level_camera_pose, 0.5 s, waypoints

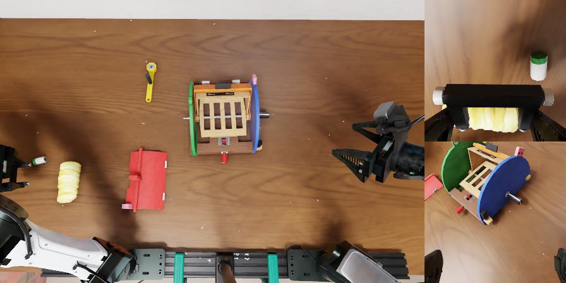R 280 554 189, -69 53 50, 67 21 71, 83. L -484 701 152, 15 99 6, -12 -4 99, 56. Camera 786, 0 95 32, 100 0 0
R570639297431553550567521571083 L379675288515599506488496599056

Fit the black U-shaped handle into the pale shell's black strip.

L397668319486599510542496591045
